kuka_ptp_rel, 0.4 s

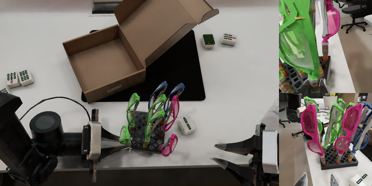R joints -10 83 7 44 -80 -33, 217 -170 105, 32 94 -10, 95 -32 2, 28. L joints -21 126 29 83 64 28, 263 36 39, 4 -99 -12, -97 -1 -22, 10. Camera 72 3 603, 51 -1 -86, -1 -100 0

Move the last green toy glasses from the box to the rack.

R: GRIP(27.8)
L: PTP_REL {A1 0.15, A2 -3.50, A3 2.93, A4 -13.57, A5 0.23, A6 -1.72}
L: GRIP(0.0)
